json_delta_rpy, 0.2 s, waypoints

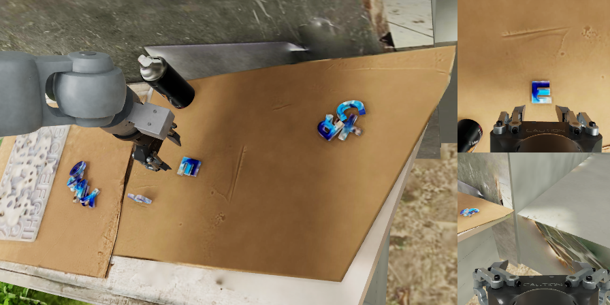R 296 -557 223, 70 41 -58, 51 -86 1, 101. L 424 294 62, 5 19 -98, -98 19 -1, 50. Camera 175 -202 704, 33 47 -82, 18 -88 -44

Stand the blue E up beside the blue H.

{"left": {"position": {"x": -3.2, "y": -9.5, "z": 0.5}, "rotation": {"roll": 5.4, "pitch": -1.0, "yaw": -0.4}}}
